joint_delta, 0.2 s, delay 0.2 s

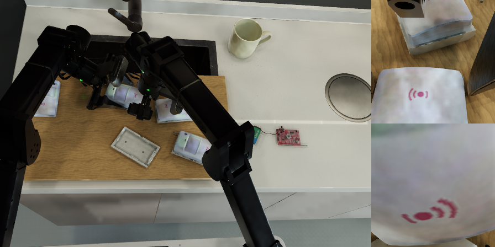R joints 30 143 142 -80 -5 138, 427 -13 35, 5 17 -98, -96 27 0, 78. L joints -15 148 137 -78 55 91, 441 32 43, -23 -79 -57, -96 28 1, 76. Camera -5 -6 862, 40 -14 -91, -5 -99 12

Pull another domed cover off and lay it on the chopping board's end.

R499504507493497495501 L500495498502493496501
